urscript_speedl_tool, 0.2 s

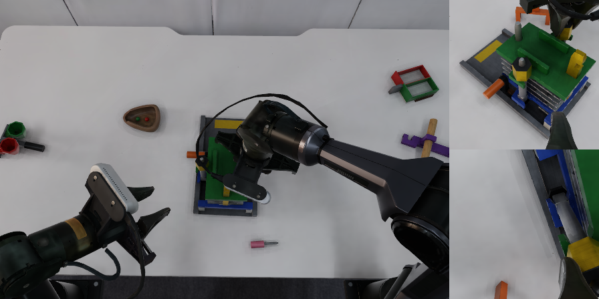R 62 712 265, 2 99 11, -92 -2 39, 25. L -119 603 152, 63 59 51, 64 -2 -77, 40. Camera 858, 0 92 38, 100 0 0

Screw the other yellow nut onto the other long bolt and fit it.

speedl(in_tool([-0.002, -0.001, -0.001, 0.01, 0.02, 0.00]), a=5) # right
rq_move(255) # right
speedl(in_tool([0.000, 0.000, 0.000, 0.00, 0.00, 0.00]), a=5) # left
rq_move(151) # left
